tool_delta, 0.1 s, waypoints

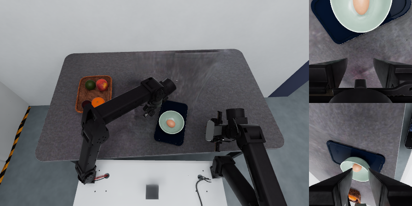R 260 721 287, -33 87 38, -15 35 -93, 29. L 17 726 420, 1 96 29, -65 22 -73, 52. Camera 874, 1 85 52, 100 -1 0

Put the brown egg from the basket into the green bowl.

R500500500500500500501 L499499498501501500502
